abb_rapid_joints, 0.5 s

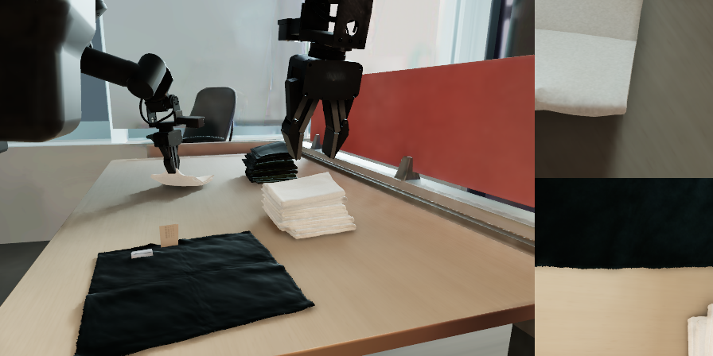R joints -101 -62 108 -130 -38 54 48, 362 -190 227, -3 22 -97, 100 6 -2, 46. L joints 63 59 38 -123 15 59 -39, 188 522 73, 9 2 -100, -56 -82 -7, 9. Camera 163 -649 296, 27 94 -22, 96 -28 0
T_ROB_R: MoveAbsJ [-101.3,-62.3,107.8,-129.7,-38.1,54.4,48.4], vmax, fine, tool0;
T_ROB_R: g_MoveTo 45.5;
T_ROB_L: MoveAbsJ [62.7,58.8,38.2,-123.5,14.9,58.7,-38.7], vmax, fine, tool0;
T_ROB_L: g_MoveTo 9.4;

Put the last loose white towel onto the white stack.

T_ROB_R: MoveAbsJ [-101.9,-63.0,108.7,-130.2,-36.4,53.1,49.5], vmax, fine, tool0;
T_ROB_R: g_MoveTo 45.8;
T_ROB_L: MoveAbsJ [63.5,58.7,39.5,-124.1,14.6,59.0,-39.4], vmax, fine, tool0;
T_ROB_L: g_MoveTo 0.0;
